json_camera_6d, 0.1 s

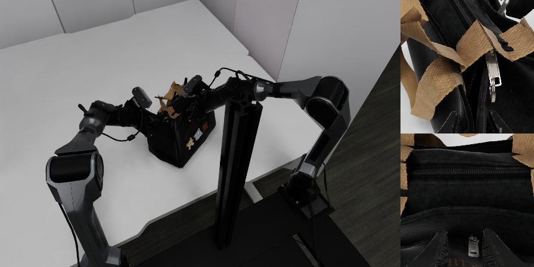R -32 -78 1021, -56 20 80, 52 -68 53, 24. L -152 -47 1002, 57 2 82, 55 73 -40, 17. Camera 937, 0 -61 -79
{"right": {"position": [-0.032, -0.078, 1.021], "rotation": [-0.649, -0.710, -0.273, 0.516, -0.675, 0.527], "gripper": 0.024}, "left": {"position": [-0.152, -0.047, 1.002], "rotation": [0.611, -0.680, -0.406, 0.547, 0.733, -0.404], "gripper": 0.017}}

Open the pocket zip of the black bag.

{"right": {"position": [-0.031, -0.075, 1.029], "rotation": [-0.655, -0.709, -0.261, 0.523, -0.675, 0.521], "gripper": 0.020}, "left": {"position": [-0.152, -0.047, 1.002], "rotation": [0.612, -0.679, -0.405, 0.547, 0.734, -0.403], "gripper": 0.000}}
